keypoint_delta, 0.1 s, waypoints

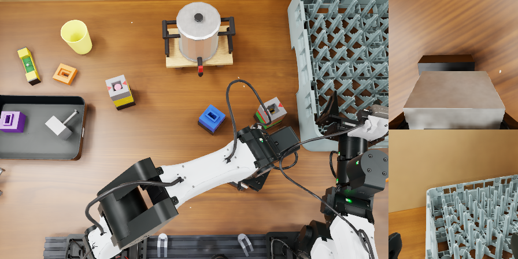R 350 673 279, 20 4 98, 98 9 -20, 93. L 118 830 146, 4 100 1, 87 -3 -49, 52. Camera 898, -1 95 30, 100 1 0

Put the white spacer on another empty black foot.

R500499500500501500500501501 L497502503488501505505500494
